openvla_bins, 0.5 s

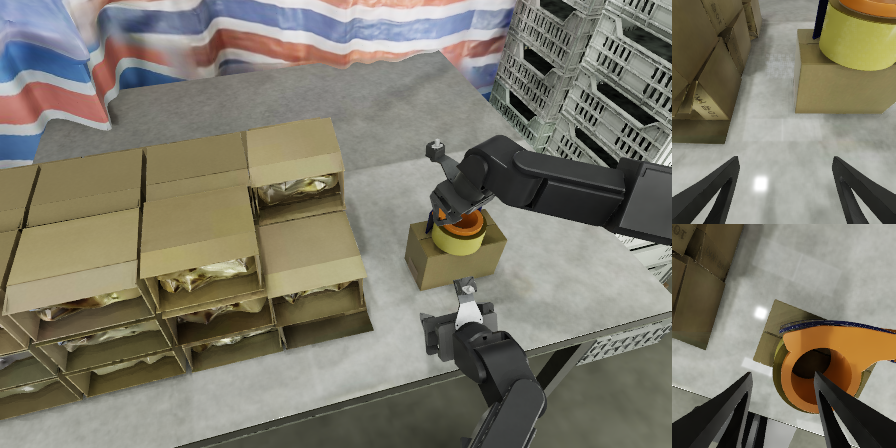R 214 -19 835, -17 49 86, 81 -43 40, 53. L 195 162 794, -21 -23 95, 97 -20 17, 78. Camera 800, -1 -69 -73

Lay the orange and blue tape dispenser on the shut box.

181 120 113 129 128 129 138 128 128 128 128 128 128 204
